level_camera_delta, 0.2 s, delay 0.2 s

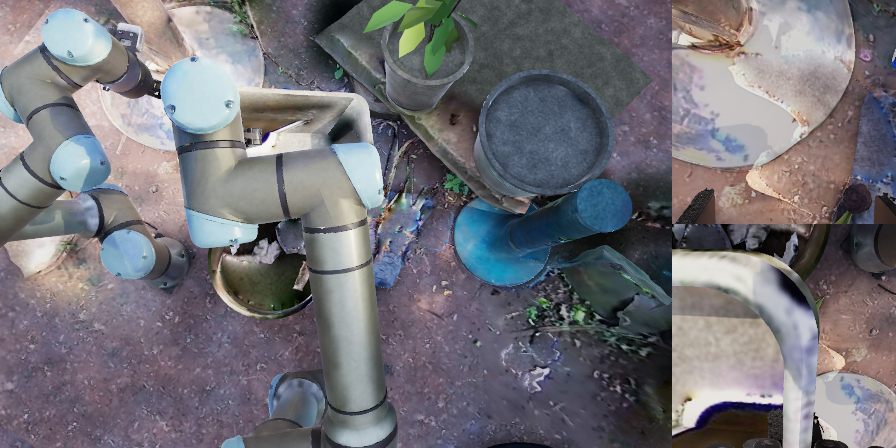R -213 654 281, -23 95 23, -97 -21 -11, 13. L -412 790 457, -6 97 25, 98 11 -15, 87. Camera 1180, -2 98 21, 100 2 0

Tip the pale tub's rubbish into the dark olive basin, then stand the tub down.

R501498501501500500487 L500500500500500500501
